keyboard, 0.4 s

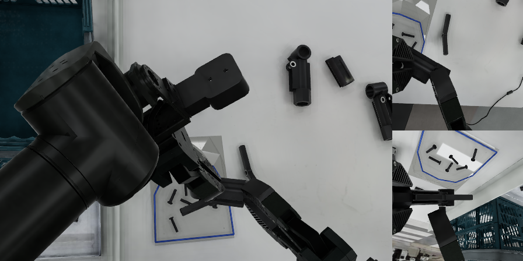R 265 723 123, -52 49 70, -34 -87 35, 30. L 200 713 132, 65 74 -19, 23 -42 -88, 11. Camera 846, 23 93 28, 97 -24 0

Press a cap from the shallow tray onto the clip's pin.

R> x30 L> d1 r1 s1 x11
